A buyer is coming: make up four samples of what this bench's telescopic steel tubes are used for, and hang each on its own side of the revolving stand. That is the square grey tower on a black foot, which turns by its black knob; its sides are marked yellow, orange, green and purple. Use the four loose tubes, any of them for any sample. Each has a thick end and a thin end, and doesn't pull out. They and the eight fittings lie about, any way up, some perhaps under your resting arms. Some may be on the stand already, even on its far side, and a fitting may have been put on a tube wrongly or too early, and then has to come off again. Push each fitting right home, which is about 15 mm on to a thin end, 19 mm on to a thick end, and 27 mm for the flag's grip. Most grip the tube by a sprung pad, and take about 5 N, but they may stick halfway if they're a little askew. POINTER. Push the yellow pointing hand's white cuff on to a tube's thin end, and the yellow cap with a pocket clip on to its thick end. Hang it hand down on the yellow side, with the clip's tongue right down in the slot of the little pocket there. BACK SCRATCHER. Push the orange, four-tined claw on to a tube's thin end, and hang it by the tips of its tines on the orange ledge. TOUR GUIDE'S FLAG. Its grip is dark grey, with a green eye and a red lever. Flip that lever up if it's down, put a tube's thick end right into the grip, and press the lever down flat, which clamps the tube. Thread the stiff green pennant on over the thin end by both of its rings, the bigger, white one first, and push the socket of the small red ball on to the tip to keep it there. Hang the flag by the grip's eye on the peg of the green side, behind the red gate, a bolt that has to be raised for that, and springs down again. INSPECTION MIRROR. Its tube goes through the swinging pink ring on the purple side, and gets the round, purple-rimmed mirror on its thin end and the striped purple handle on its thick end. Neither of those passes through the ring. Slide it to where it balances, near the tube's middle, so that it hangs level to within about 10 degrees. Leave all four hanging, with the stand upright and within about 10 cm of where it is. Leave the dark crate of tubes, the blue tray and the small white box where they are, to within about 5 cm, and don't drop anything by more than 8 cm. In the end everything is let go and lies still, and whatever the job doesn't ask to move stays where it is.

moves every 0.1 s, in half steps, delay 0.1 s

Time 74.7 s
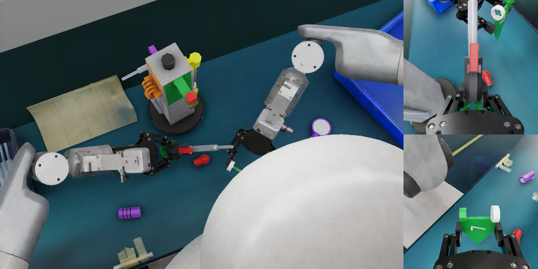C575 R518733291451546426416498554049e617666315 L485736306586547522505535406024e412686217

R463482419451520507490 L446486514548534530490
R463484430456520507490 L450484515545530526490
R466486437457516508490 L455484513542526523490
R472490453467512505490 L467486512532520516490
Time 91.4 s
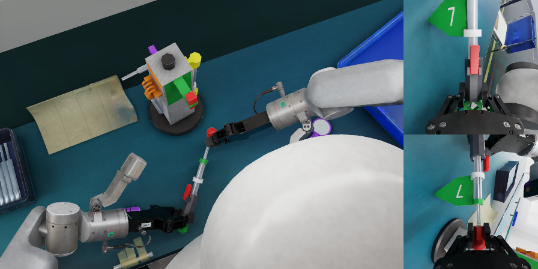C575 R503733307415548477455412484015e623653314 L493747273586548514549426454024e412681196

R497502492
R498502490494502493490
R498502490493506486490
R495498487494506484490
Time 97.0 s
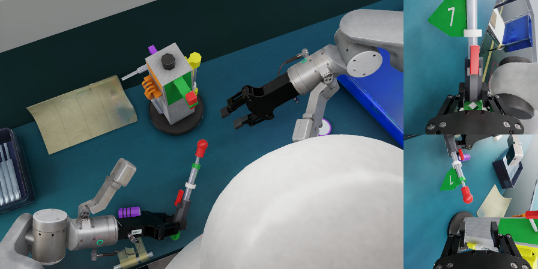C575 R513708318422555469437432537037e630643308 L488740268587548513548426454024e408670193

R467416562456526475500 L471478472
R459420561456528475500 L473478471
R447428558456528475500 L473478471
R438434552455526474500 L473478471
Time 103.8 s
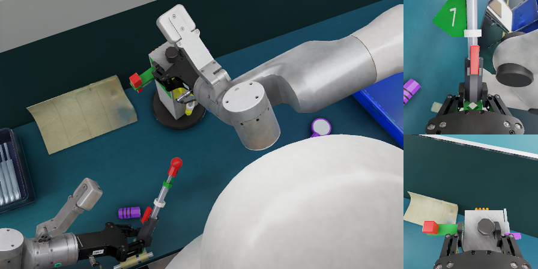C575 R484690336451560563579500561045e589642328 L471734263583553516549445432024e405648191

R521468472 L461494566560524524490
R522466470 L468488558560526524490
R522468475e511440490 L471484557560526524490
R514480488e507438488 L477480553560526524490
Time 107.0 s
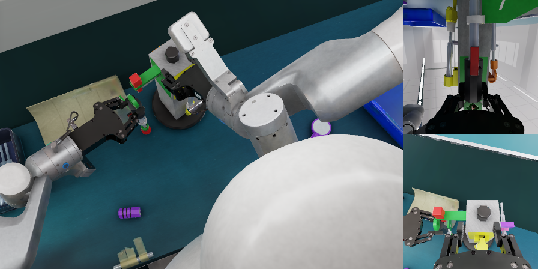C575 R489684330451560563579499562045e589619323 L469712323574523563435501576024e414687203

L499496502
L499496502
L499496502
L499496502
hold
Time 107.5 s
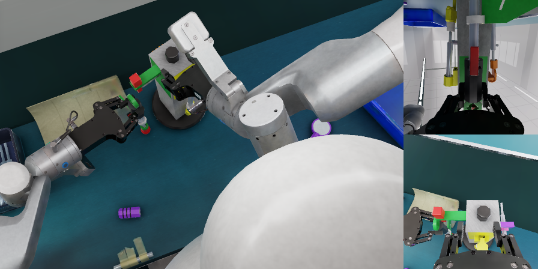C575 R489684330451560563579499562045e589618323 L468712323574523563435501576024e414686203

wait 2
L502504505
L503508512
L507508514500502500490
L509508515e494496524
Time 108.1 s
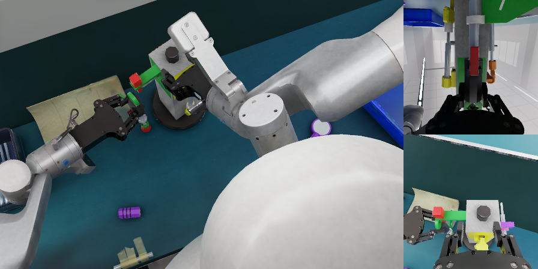C575 R489684330451560563579499562045e589618323 L469713325574523563435501576024e414687205

L513506514e490492522
L512502512
L508498508
L503500503
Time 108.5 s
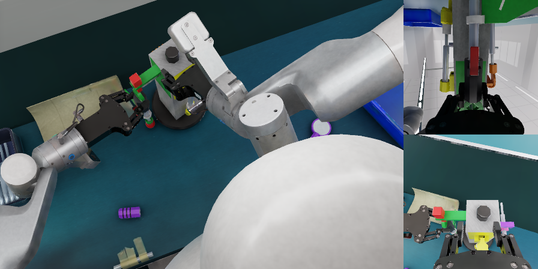C575 R489684330451560563579499562045e589618323 L471713327575523562436501577024e413687208

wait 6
L500498500
L500494500499502502490
L502490501
L503488499
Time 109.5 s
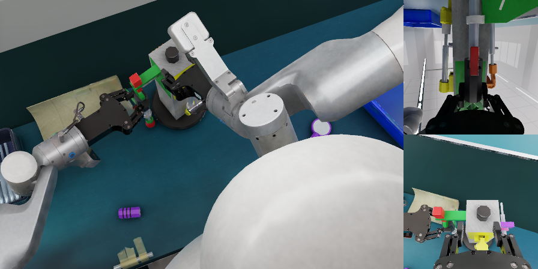C575 R489684330451560563579499562045e589618323 L471713328575523562436501577024e413687208

L503490499e488480503
L501490498e485478504
L501490498
L501488498
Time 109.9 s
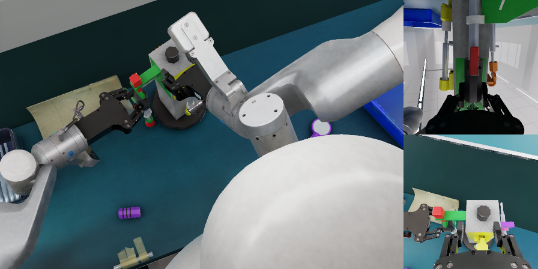C575 R489684330451560563579499562045e589618323 L471712328575524562436501577024e411684209

L502488501
L500488500
L500488500
L500490500
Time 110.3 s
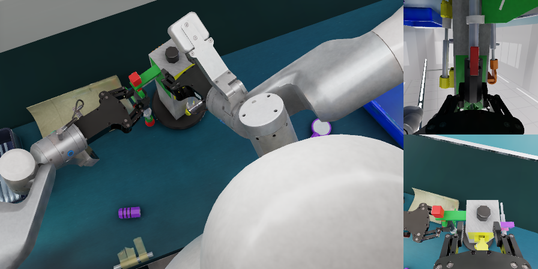C575 R489684330451560563579499562045e589618323 L471710327575524562436501577024e411683209

L502488501e492486503
L502486501e489484504
L503488499
L502488501
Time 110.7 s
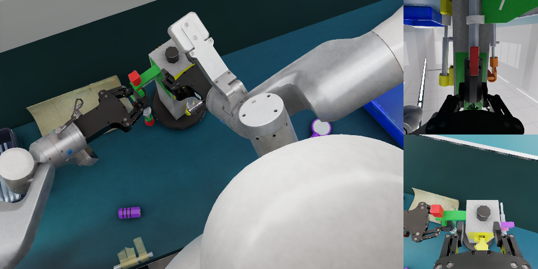C575 R489684330451560563579499562045e589618323 L471709328575524562436501577024e410682209

L504490502
L507492503
L509494504
L509496504
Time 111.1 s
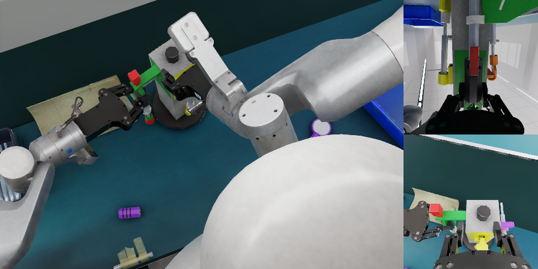C575 R489684330451560563579499562045e589618323 L472708328575524562436501577024e410682210

L509496504
L506496502
L506496502
L507498503
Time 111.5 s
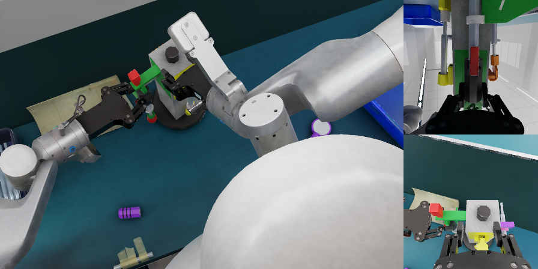C575 R489684330451560563579499562045e589618323 L473708329575524562436501577024e410682211

L509498504e496494509
L509498504e496492509
L507496505
L506496502
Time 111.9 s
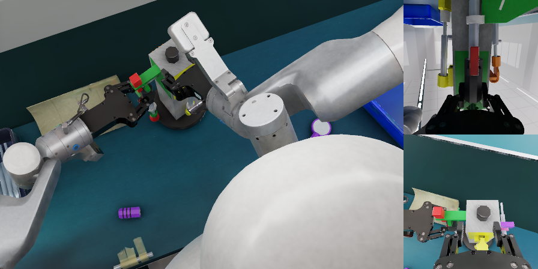C575 R489684330451560563579499562045e589618323 L474708330575524562436501577024e410682212

L506500502
L506500502
L507500505
L507502505
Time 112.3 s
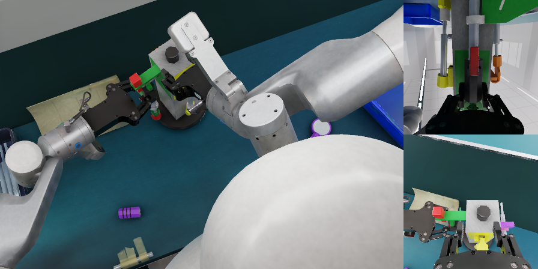C575 R489684330451560563579499562045e589618323 L475708330575524562437501577024e410682213

L505502504
hold
hold
hold
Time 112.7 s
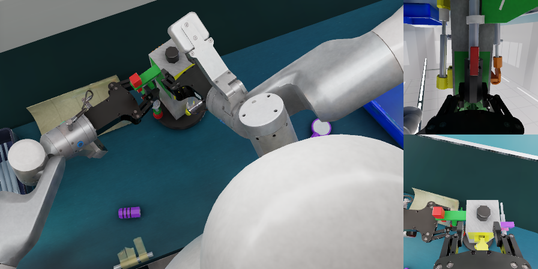C575 R489684330451560563579499562045e590618322 L476708331575524562437501577024e410683213

hold
R502498501500492500500 L500500500498500499514
R506496502500486500500 L500500500498500499512
R511494509502486501500 L502498501500500500510
R509494508503484499500
R513494510503478499500 L481494483
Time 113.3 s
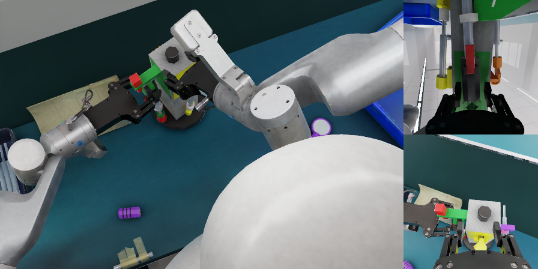C575 R489683330444560558572499570045e597619321 L476708331575524562436501577035e410682213

R515490511503474499500 L461488468
R519490512503474499500e578530481 L456494461494496498500
R516490513504474500500e572534479 L464502463488494493500
R514494513502474501500 L477516462476484485500
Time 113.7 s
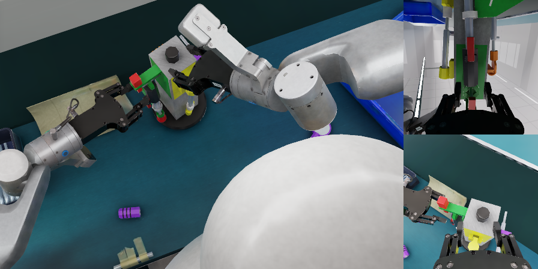C575 R491682331434559547555496583045e610622318 L469706326575524562435504576035e408677207

R513492514502472501500 L487526464463476480500
R514492517503472499500 L493536456453474478500
R514492517503472499500 L490536452450470474500
R513492516503472499500 L489540450448468475500
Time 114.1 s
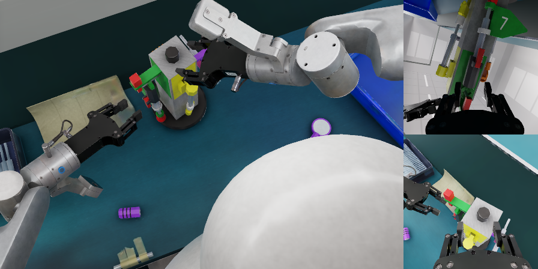C575 R493680331425559531534495594045e621626313 L466710319567530568426535558035e406669199

R510492517503474499500 L489542450447470477500
R507494518503472499500e516518494 L489538450449470478500
R508494517503472499500e510518498 L489536450446470479500
R505498518501472498500 L489536450445470481500
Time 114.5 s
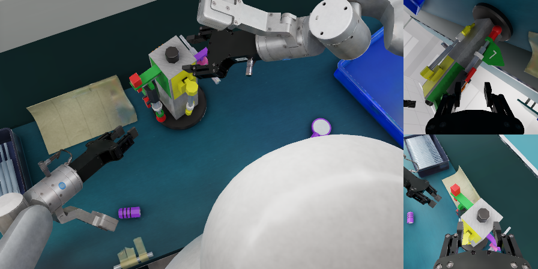C575 R494679333420559514511492599045e624629311 L463718310557545569426564519035e405659194

R502498516503472499500 L488534451447470481500
R501498518503472499500 L490534452447470481500
R501500513501470498500 L489534454446470483500
R497504516498470499500 L489532454446470483500
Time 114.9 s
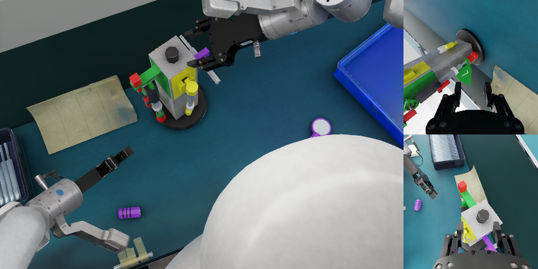C575 R495678335420559496488491599045e623629312 L460726300550564559438574473035e405652192

R495508517498472499500 L489528456448470484500
R497510518499472497500 L488528458448468484500
R495508515499470497500 L487530460447468486500
R493510517496474498500e455516528 L484532461447466486500
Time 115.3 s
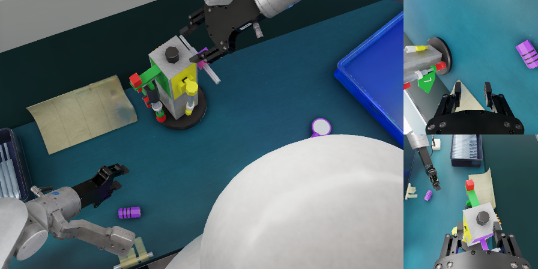C575 R494678336423560477466492594045e616628317 L458733290546579541458560432035e405652192

R491514516494478498500e453520528 L485532463449466487500
R489516515494478499500 L488534462448466489500
R491514516494476498500 L490534463449464487500
R492514514494482498500 L493532466453466488500
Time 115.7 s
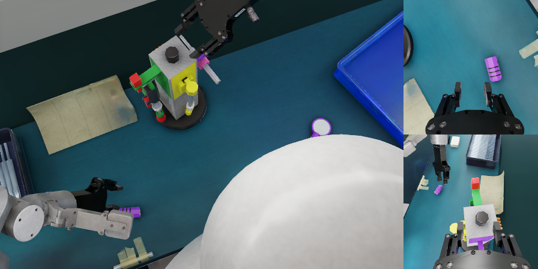C575 R493681339430560461449496586045e606630322 L455740280547586520484530406035e405659194

R491512511496490498500 L492532468457470493500e509546510
R493512510496490498500 L497522477468478493500e508536506
R494510508496490500500 L500518480477482492500
R495506507 L498510490488490497500
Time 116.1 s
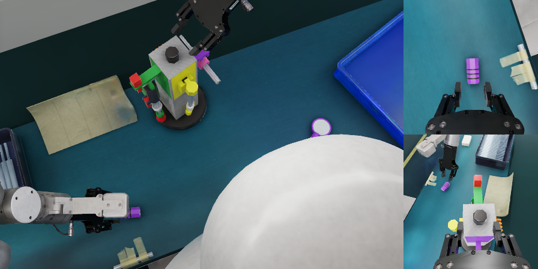C575 R492683340435559452440499580045e598632325 L454746274549587505504503400035e406666196

R498502504 L500504496
hold
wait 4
R486516492501500498500
R473530482502498496500
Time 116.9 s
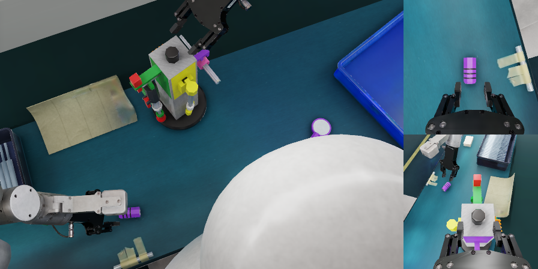C575 R491684341435559451440499580045e596633326 L454746274550587503507500400035e406667197

R470536474
R474532476
R487520486
R497510492
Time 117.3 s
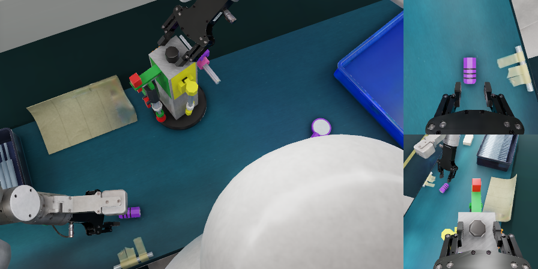C575 R485689337436559451439500579045e593634326 L454746274550587503507500400035e406667197

R500506500
R501504498
R500504500
R502504501
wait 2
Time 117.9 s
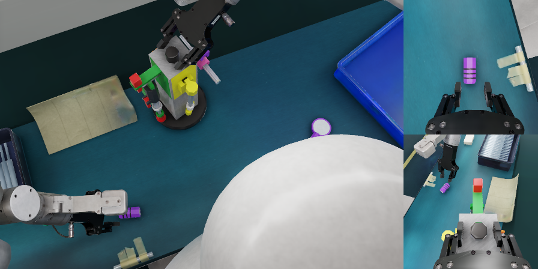C575 R485690337437560451439500579045e592634327 L454746274550587503507500400035e406667197

hold
R500500500501500498460
R500500500501500498460
R500498500502500501467
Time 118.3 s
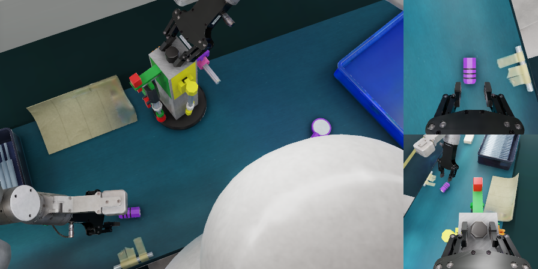C575 R485690337437560451439500579028e592634327 L454746274550587503507500400035e406667197

R500498500502500501476
R500498500500500500476
R500498500500500500476
hold
R500498500500516500490
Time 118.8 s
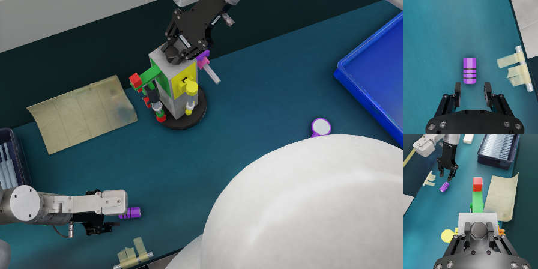C575 R485690337437560451439500579024e593634326 L454746274550587503507500400035e406667197

R497498501500532500490
R499500502499536502490
R501500503502536501490
R503500503502538501490
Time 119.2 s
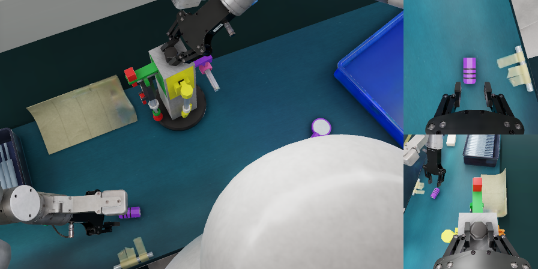C575 R485690337427560468460500592024e603634324 L454746274550587503507500400035e406667197

R503500503502538501490e550516485
R501500503500538500490e543522486
R499500502500538500490
R500500500500536500490
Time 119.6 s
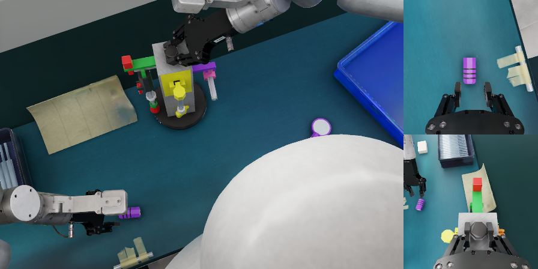C575 R485690338421561488484500599024e611635321 L454746274550587503507500400035e406667197

R500500500502536501490
R502500501502536501490
R502500501502536501490
R500500500500536500490
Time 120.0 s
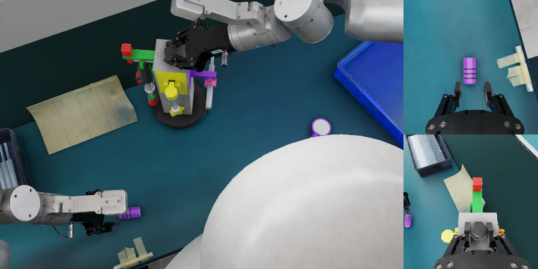C575 R485690339421560510512499599024e614638320 L454746274550587503507500400035e406667197

R499500497499534502490e496526505
R498500495500534500490e487528510
R498500495499534502490
R496500494502534501490
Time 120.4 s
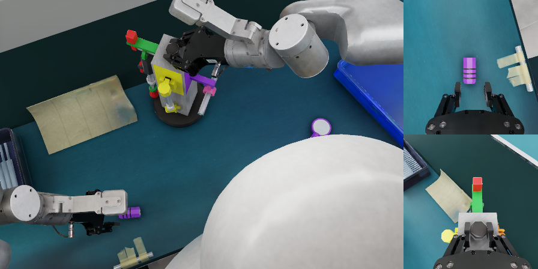C575 R486690340427560531539500592024e613641321 L454746274550587503507500400035e406667197

R495500496500534500490
R495498496500534500490
R497500497500534500490
R496500494502534501490
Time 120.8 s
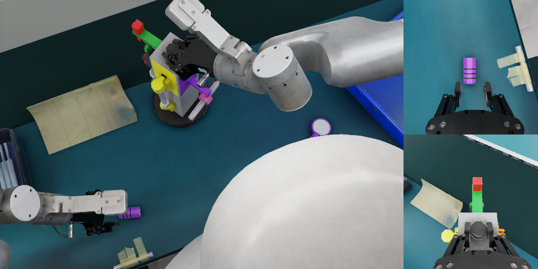C575 R486690340438560550562500578024e604642324 L454746274550587503507500400035e406667197

R495498496502536501490e431508518
R495498496500520500490
R493498495
R497500497
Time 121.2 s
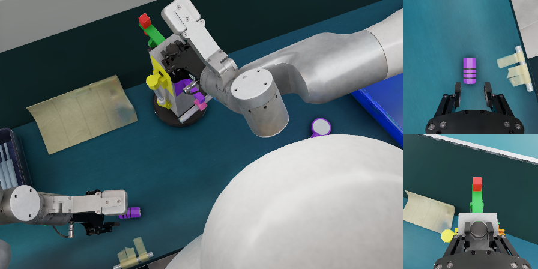C575 R486690340449560561576499565024e594643327 L454746274550587503507500400035e406667197

R497500497
R497498497
R497498497
R497500497
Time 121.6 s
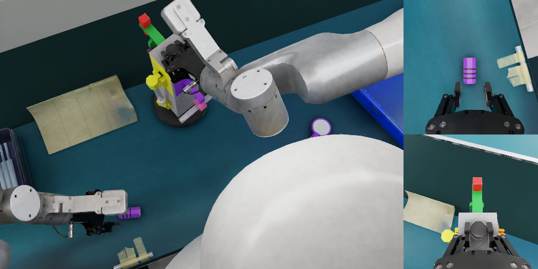C575 R486690340449560561576499565024e594643327 L454746274550587503507500400035e406667197

R497500497
R497500497500498500522 L500500500500500500508
R497500497500498500522 L500500500500500500508
R499500497500498500518 L500500500500500500505
R503500503
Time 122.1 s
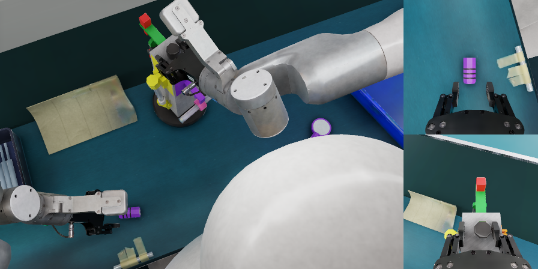C575 R485690339448560561575500566044e594643327 L454746274550587503507500400042e406667197

R503500503
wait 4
R512486488
R524472474
R524468469
